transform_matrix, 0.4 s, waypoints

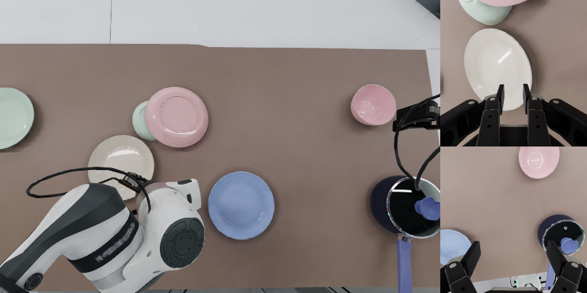R 566 -377 328, 2 -4 -100, -15 -99 3, 88. L 468 196 110, 25 43 -86, -48 -72 -50, 28. Camera 459 6 755, 17 -2 -99, 0 -100 2
right matrix: 0.989 -0.145 0.022 0.566 -0.144 -0.989 -0.037 -0.377 0.027 0.033 -0.999 0.328; gripper: 0.088
left matrix: 0.839 -0.480 0.254 0.468 -0.543 -0.720 0.433 0.196 -0.025 -0.501 -0.865 0.110; gripper: 0.028

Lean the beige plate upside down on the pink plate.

left matrix: 0.775 -0.503 0.383 0.436 -0.632 -0.614 0.473 0.198 -0.003 -0.609 -0.793 0.081
